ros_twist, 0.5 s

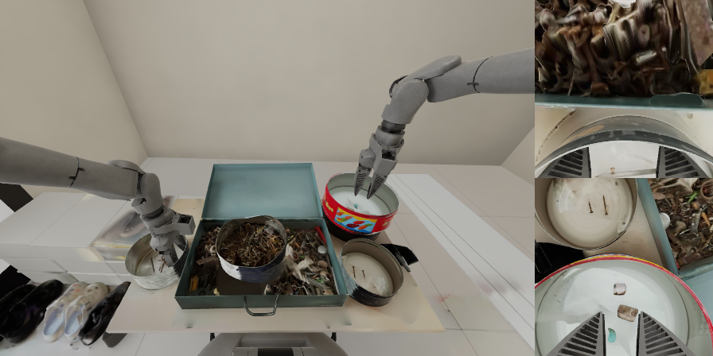R 564 -314 229, 3 2 -100, 34 94 3, 33. L 441 334 21, -1 -6 -100, -100 -5 1, 69. Base. Camera 45 24 682, 80 0 -60, 0 -100 0

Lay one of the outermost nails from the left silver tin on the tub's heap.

right_twist: {linear: {x: 0.000, y: 0.000, z: 0.000}, angular: {x: 0.00, y: 0.00, z: 0.00}}
right_gripper: {position: 0.034}
left_twist: {linear: {x: 0.001, y: 0.000, z: -0.006}, angular: {x: 0.00, y: 0.00, z: 0.00}}
left_gripper: {position: 0.070}
cmd_vel: {linear: {x: 0.000, y: 0.000}, angular: {z: 0.000}}
